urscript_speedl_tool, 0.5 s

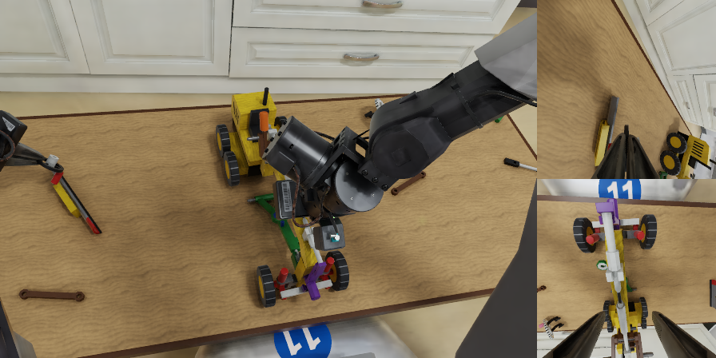R 106 530 338, -16 88 44, -97 -6 -23, 54. L -316 606 437, 44 80 41, 48 -59 65, 5. Camera 992, 10 81 57, 99 -12 0

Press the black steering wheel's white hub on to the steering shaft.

speedl(in_tool([-0.024, 0.018, -0.006, -0.20, 0.15, 0.35]), a=5) # right
rq_move(83) # right
speedl(in_tool([-0.040, 0.106, 0.022, -0.30, -0.01, 0.32]), a=5) # left
rq_move(255) # left
